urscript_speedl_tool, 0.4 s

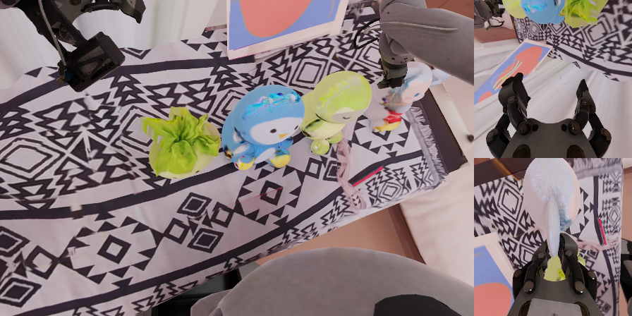R 576 702 401, 50 86 0, 14 -8 -99, 13. L -55 482 304, 60 77 21, -70 64 -33, 95. Camera 856, 25 94 24, 97 -26 0

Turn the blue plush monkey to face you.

speedl(in_tool([-0.003, -0.004, 0.008, -0.04, -0.02, 0.04]), a=5) # right
rq_move(255) # right
speedl(in_tool([0.000, 0.000, 0.000, 0.00, 0.00, 0.00]), a=5) # left
rq_move(51) # left
